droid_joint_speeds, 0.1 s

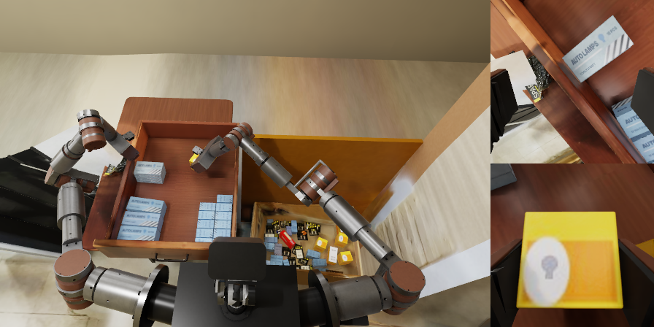R joints -13 108 54 -37 41 73 -12, 533 186 86, 26 51 -82, 89 -46 0, 48. L joints -157 -52 121 -118 -71 131 -28, 479 423 226, 30 -1 -95, -62 -76 -18, 72. Camera -147 -5 1121, 54 0 -84, 2 -100 2

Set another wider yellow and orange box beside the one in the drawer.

[-0.06, 0.01, -0.05, -0.01, -0.04, -0.03, 0.00, 0.37, 0.00, 0.00, 0.00, 0.00, 0.00, 0.00, 0.00, 0.01]
